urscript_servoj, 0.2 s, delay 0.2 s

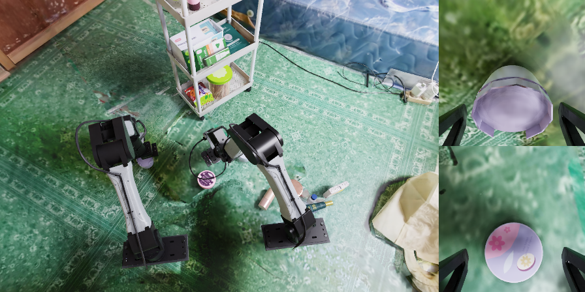R joints 30 139 63 19 0 1, 408 2 52, 47 27 -84, 48 -88 0, 98. L joints 12 145 89 -36 0 1, 406 317 45, -3 0 -100, 19 -98 0, 97. Camera -114 14 1070, 47 -3 -88, -11 -99 -2
servoj([0.5178, 2.4239, 1.1012, 0.3261, 0.0027, 0.0187]) # right
rq_move(1) # right
servoj([0.2066, 2.5248, 1.5526, -0.6283, -0.0014, 0.0150]) # left
rq_move(2) # left

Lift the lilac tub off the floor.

servoj([0.5363, 2.4016, 1.1257, 0.3416, 0.0119, 0.0477]) # right
servoj([0.2068, 2.5273, 1.5583, -0.6204, -0.0020, 0.0001]) # left
rq_move(0) # left
